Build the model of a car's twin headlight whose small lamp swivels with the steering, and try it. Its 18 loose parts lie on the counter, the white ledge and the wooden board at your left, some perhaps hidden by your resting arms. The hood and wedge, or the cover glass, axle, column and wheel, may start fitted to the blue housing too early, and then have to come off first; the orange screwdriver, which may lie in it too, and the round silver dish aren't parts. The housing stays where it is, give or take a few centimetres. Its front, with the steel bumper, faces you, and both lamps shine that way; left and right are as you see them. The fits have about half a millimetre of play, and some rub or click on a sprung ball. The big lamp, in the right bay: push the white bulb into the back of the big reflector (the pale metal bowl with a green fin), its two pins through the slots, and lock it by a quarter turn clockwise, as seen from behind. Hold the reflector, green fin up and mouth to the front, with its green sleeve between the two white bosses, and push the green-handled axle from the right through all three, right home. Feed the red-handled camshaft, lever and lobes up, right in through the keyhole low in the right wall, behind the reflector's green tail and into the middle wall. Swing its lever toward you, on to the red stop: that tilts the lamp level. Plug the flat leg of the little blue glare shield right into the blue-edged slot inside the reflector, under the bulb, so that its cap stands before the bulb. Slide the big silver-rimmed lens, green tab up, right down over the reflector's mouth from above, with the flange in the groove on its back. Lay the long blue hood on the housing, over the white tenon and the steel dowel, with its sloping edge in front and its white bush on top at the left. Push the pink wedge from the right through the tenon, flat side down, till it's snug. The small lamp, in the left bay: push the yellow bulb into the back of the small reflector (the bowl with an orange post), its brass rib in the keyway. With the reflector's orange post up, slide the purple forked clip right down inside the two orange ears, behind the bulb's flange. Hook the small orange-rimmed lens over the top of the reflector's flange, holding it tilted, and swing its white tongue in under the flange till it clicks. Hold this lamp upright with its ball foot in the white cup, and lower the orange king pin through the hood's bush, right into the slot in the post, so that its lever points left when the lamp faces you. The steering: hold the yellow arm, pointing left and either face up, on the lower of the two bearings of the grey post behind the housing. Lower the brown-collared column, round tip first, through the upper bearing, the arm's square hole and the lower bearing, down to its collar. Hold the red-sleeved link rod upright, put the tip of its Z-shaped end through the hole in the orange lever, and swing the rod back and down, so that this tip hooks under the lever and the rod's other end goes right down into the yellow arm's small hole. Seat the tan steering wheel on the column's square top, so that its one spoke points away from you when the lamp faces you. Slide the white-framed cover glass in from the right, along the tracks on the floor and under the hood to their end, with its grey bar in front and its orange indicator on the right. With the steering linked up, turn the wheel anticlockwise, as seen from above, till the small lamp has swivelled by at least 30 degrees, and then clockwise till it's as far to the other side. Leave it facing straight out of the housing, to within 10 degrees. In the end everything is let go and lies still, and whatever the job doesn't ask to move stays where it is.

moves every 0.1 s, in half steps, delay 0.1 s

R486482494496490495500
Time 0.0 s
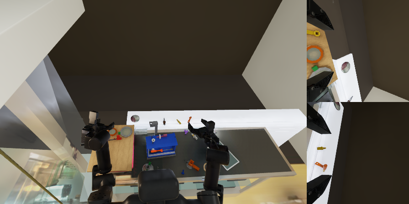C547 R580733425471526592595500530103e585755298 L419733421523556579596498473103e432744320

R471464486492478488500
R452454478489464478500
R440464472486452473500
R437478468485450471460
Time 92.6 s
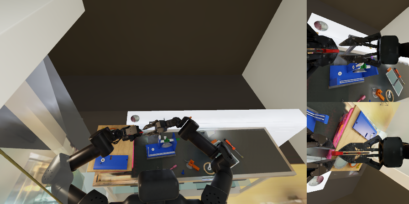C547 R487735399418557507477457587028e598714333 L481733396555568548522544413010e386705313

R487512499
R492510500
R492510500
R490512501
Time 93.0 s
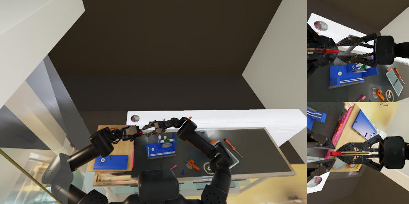C547 R484736399418557507477457587028e597714334 L481733396555568548522544413010e386705313

R491510498
R496506499
R498504501
R498504501500500500472
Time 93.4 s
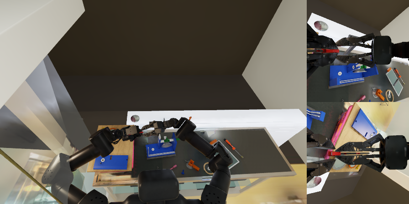C547 R483737399418557507477457587028e596715334 L481733396555568548522544413010e386705313

R500504500500500500472
R499504498500500500481
R500502500500500500491
R500502500500500500491
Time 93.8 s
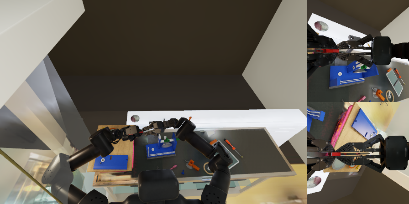C547 R483738399418557507477457587010e595715334 L481733396554568548522544413010e386705313

R500502500500500500491
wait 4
L501498498500500500514
L501498498500500500514
L500498500500500500511
L497500503
L497500503
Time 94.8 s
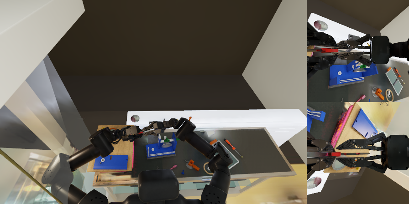C547 R483738399418557506477457587010e595715334 L481733395555569548522544413022e386704313

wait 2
L488486493
L478472481
L465458473
L460452468
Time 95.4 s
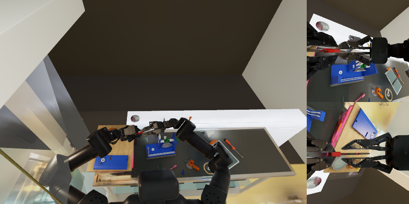C547 R483738399418557506477457587010e595715334 L479729393555569548522543413022e384703311

L472468483
L489490497
L499502496
L501502496
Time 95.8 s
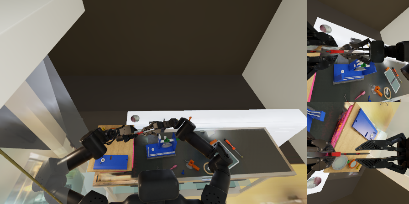C547 R483738399418557507477457587010e596715334 L474724390554568549523544413022e381700307

hold
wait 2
R529498513494506502491
R557494525491514505491
R598498536485522506491
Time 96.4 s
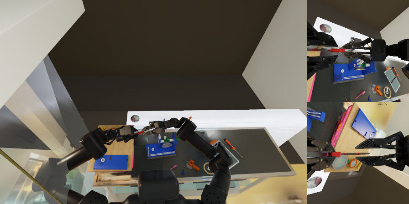C547 R486737400418556507480459589010e597715333 L474724390554569548522544413022e381700307

R617502537483524507491
R626504534483526505491
R629508527483526505491
R632508518486524502491e553500445
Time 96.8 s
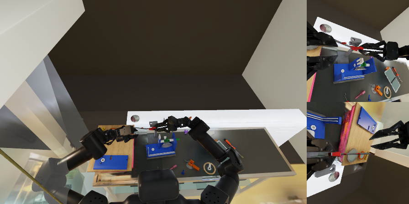C547 R508736407416553515497469595010e608714325 L474724390554569548522544413022e381700307

R634510511485524500491e550496444
R632508503487524499491
R634510497487524498491
R633508491489522497491
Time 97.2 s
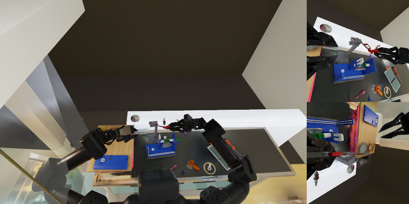C547 R535737409419554524514478597010e619711314 L474724390554569548522544413022e381700307

R633508486490520495491
R633504478490520495491
R635502476490520495491
R633500472491520490491e532458437
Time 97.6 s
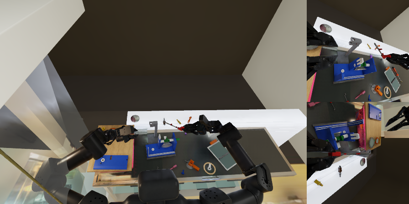C547 R561736406425558531528485595010e628703302 L474724390554569548522544413022e381700307

R635498469491518490491e526454440
R629494465491516490491
R633492464492518488491
R630484460494516485491
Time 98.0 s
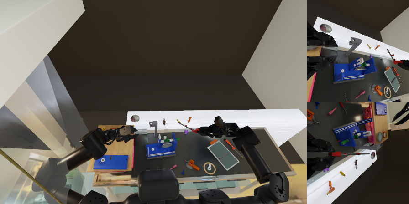C547 R587735400433564537539488591010e633693290 L474724390554569548522544413022e381700307

R631482458494514485491
R629476456494514485491
R630474458493514483491
R626464460494510481491
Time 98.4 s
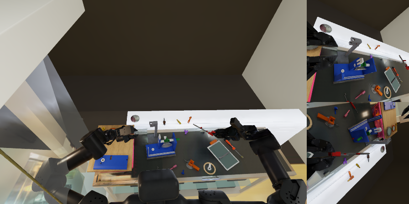C547 R613729392443572540546487588010e634680281 L474724390554569548522544413022e381700307

R624458462494508479491
R621446471495506476491
R615438479497504476491
R591442505499494473491
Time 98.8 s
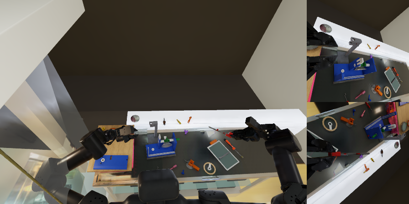C547 R638720384458582539547483587010e634678281 L474724390554569548522544413022e381700307

R572446527499484469491e484616623
R512478563502474479491e471584631
R464498592503466482491e460534628
R423530593501464487491e463514596
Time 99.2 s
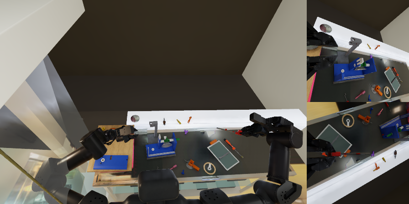C547 R649717389471590532533478592010e632691296 L474724390554569548522544413022e381700307

R411554574499470496491
R416578549496476499491
R414590540496478501491
R411598530495478504491
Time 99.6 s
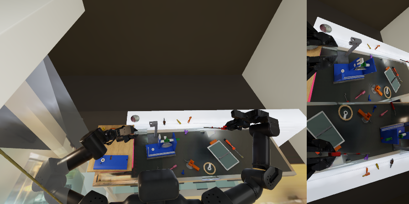C547 R631728404468591526512477596010e625695310 L474724390554569548522544413022e381700307

R411602524493480506491
R411604517494482508491
R412606513492482509491e478528523
R412606507492482509491e476528524
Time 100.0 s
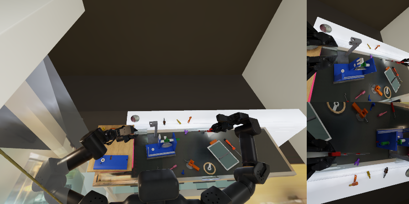C547 R613747410460590519500479598010e621703315 L474724390554569548522544413022e381700307

R417604501492484509491
R413604496493486512491
R412608492493486512491
R426592490493488510491
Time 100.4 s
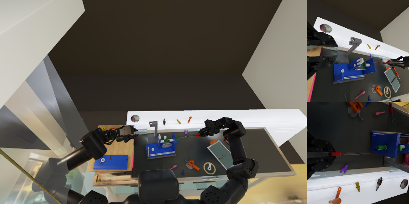C547 R595767411451587511490481598010e615710320 L474724390554569548522544413022e381700307

R441574490494492508491
R471540494497496503491
R494518493
R503506497
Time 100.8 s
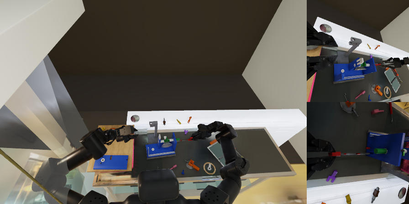C547 R585778410447584507486483598010e610715323 L474724390554569548522544413022e381700307

R501504498
hold
R501502498
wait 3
R499500498498502499491
R499498498
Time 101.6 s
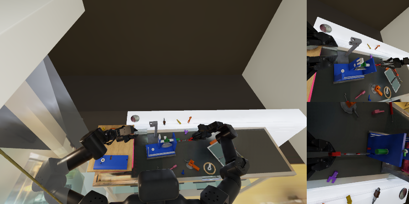C547 R585778410447585506486484598010e610715323 L474724390554569548522544413022e381700307

hold
R499500498
R497500497
R495500497
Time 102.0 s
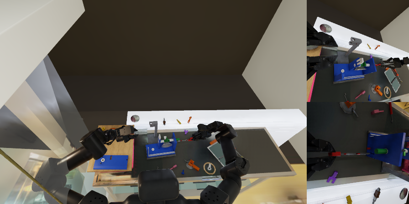C547 R585778410448585506486485598010e610715323 L474724390554569548522544413022e381700307

R492500500
R490500501
R491500498
R493500498
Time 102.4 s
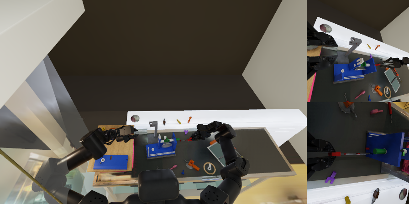C547 R583778409448585506486485598010e610716322 L474724390554569548522544413022e381700307

R496500499
R494498500
R496498499
R496498499
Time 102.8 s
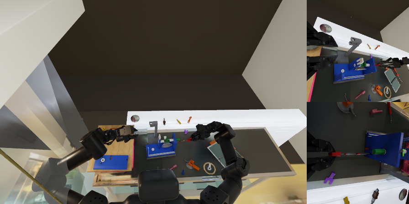C547 R582778409448585505486485598010e611716322 L474724390554569548522544413022e381700307

R492500500
R485500500e508492498
R485500498e507492496
R493498498
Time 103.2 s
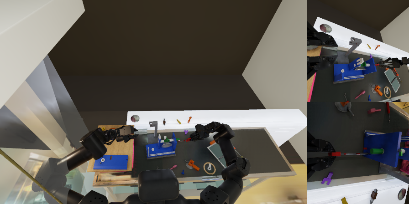C547 R580779409447585506486485598010e611715321 L474724390554569548522544413022e381700307

R494498500
R496498499
hold
hold
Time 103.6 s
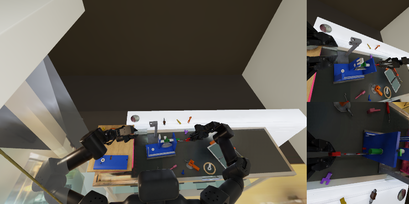C547 R579778409448585506486485598010e612715321 L474724390554569548522544413022e381700307

hold
R494500500496500499491
R487500499493500498491
R484498501493500498491
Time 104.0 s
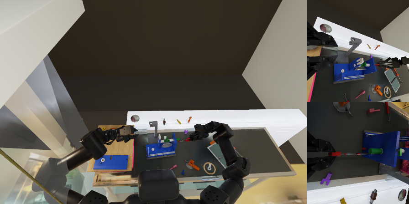C547 R579778409448585504486487598010e612715321 L474724390554569548522544413022e381700307

R484498501493500498491
R484498501493500498491
R485500500493500498491
R486500502491500498491
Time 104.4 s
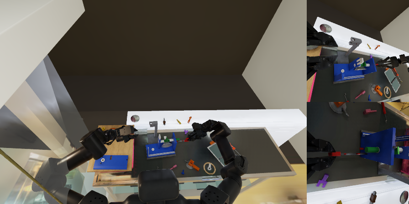C547 R576778408449586500486492599010e610715324 L474724390554569548522544413022e381700307

R486500502491500498491
R486500502494500500491
R487500499492500500491
R485500500491500498491
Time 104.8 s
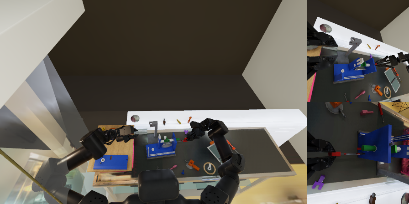C547 R573778408449586495486497599010e607714327 L474724390554569548522544413022e381700307

R486498502491500498491
R485498500e496486509
R485500500e506488500
R494500500
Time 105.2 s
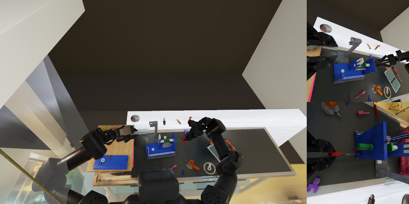C547 R570778408449586491486502599010e604713329 L474724390554569548522544413022e381700307

R496498499
R496498499
R496500501
R496500499
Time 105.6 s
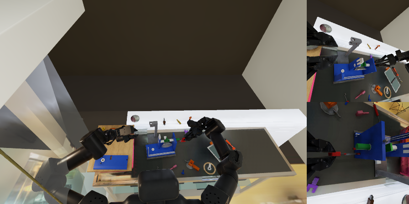C547 R569778408450586491486502599010e605713329 L474724390554569548522544413022e381700307

R494500500
R494500500
R492500500
R487500499
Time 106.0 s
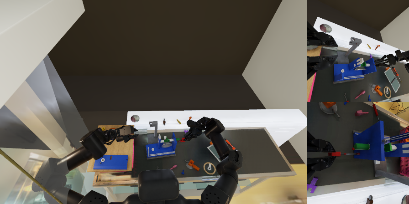C547 R568778408450586491486502599010e605713329 L474724390554569548522544413022e381700307

R487500499e508490498
R487500498e508488498
R489498499
R487498499
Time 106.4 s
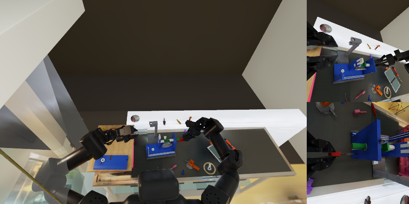C547 R565778408450586491486502599010e606712329 L474724390554569548522544413022e381700307

R487500499
R487500499
R487500498
R487500498
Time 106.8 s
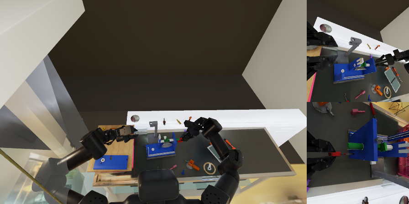C547 R563778407450586491486502599010e606712328 L474724390554569548522544413022e381700307

R485500498
R487500498
R487500498
R487500498
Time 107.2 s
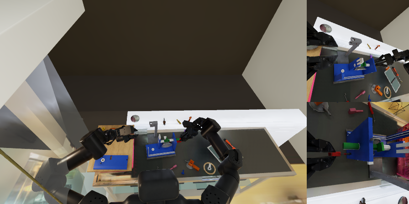C547 R560778407450586491486502599010e606712328 L474724390554569548522544413022e381700307

R487500499
R487500499
R485500498
R483500499
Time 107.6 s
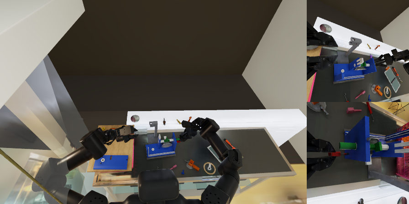C547 R558778407450586491486502599010e606712328 L474724390554569548522544413022e381700307

R485500498
R485500498
R487500499
R489500499
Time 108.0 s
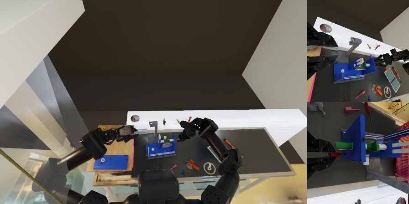C547 R556778406450586491486502599010e606712328 L474724390554569548522544413022e381700307

R492500500
R492500500
R494500500
R492500500
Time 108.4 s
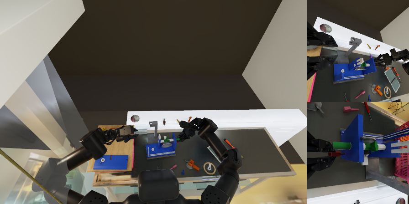C547 R554778406450586491486502599010e606712328 L474724390554569548522544413022e381700307

R489500499
R487500499
R489500499
R491500498
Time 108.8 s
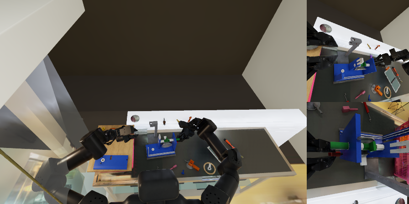C547 R553778406450586491486502599010e606712328 L474724390554569548522544413022e381700307

R491500498
R494500500
R494500500
R494500500
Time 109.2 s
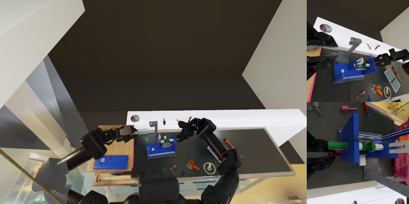C547 R552778406450586491486502599010e606713328 L474724390554569548522544413022e381700307

R496500499
R496500499
R496500499
R496500499
R500500500
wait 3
R499500498506500500491
R499500498511500501491
R501500496518500503491
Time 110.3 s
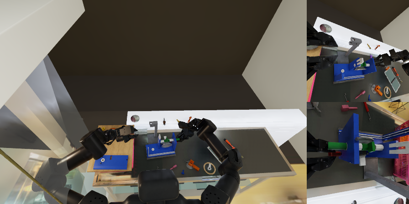C547 R552778406450586494486499599010e607713327 L474724390554569548522544413022e381700307

R501500496522500504491
R500500494526500503491
R500500494528500502491
R502502491530500504491
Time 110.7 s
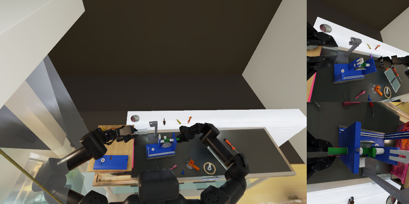C547 R552778405448585508486483598010e615713319 L474724390554569548522544413022e381700307

R502502491533500505491
R502502491533500505491
R502504491530500504491
R501504489530500504491
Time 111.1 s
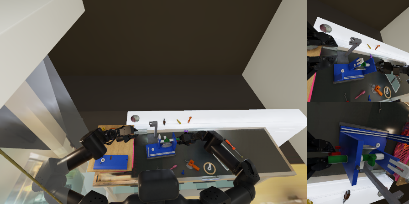C547 R552778404445579528488460591010e622712309 L474724390554569548522544413022e381700307

R501504489533500505491
R501504489533500505491
R502506491530500504491
R502506491530500504491
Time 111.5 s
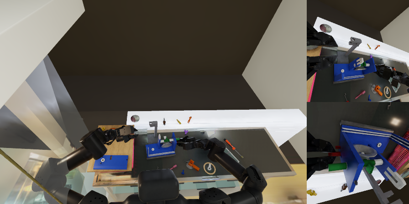C547 R553779403443568546490438578010e627710300 L474724390554569548522544413022e381700307

R501506489532500503491
R501506489530500504491
R502508491526500505491
R502508493524500503491
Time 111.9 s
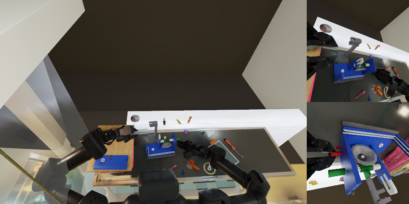C547 R553780402441553560492422562010e629710296 L474724390554569548522544413022e381700307

R500506494521500502491
R500506494511500501491
R501504496
hold
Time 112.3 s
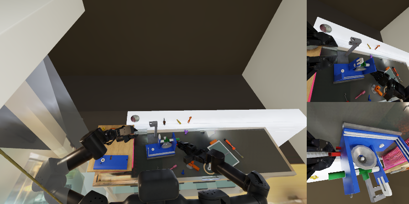C547 R553780402440545567494415552010e629710294 L474724390554569548522544413022e381700307

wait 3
R501502498500500500517
R499502498500500500517
R500502500500500500514
R501498504502500499506
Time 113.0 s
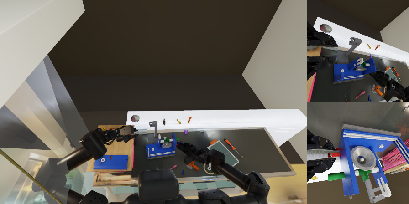C547 R553781401440545566494415552022e629710294 L474724390554569548522544413022e381700307

R503498503
hold
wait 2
R501500496
R501498489
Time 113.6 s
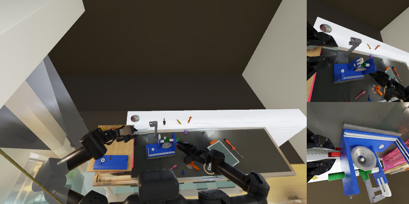C547 R553780401440544567494414551025e629710294 L474724390554569548522544413022e381700307

R501500483
R501500481
R501502483498502501500
R501508489
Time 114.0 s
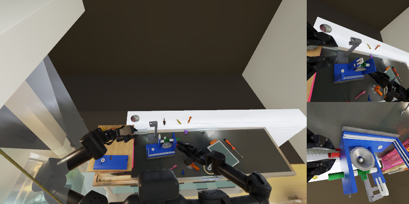C547 R553780399440544567494414551025e630709292 L474724390554569548522544413022e381700307

R498514494
R499516496
R499518498
R499518498
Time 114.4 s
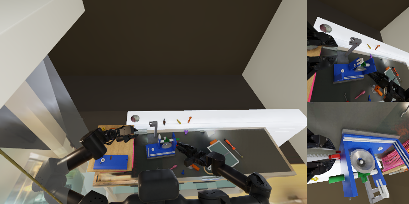C547 R553782398441544567494414551025e630709292 L474724390554569548522544413022e381700307

R499518498
R499512496
R499506496
hold
